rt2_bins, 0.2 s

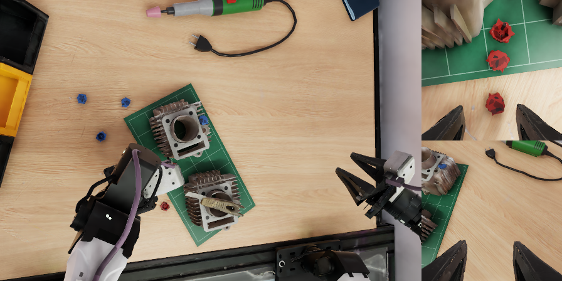R 254 -253 219, 60 48 -64, 63 -78 1, 41. L 234 122 34, 14 -38 -92, -94 -35 0, 43. Camera 306 207 714, 0 -33 -94, -2 -94 33

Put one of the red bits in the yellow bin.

0 128 128 128 128 128 128 139 128 127 124 127 128 128 153
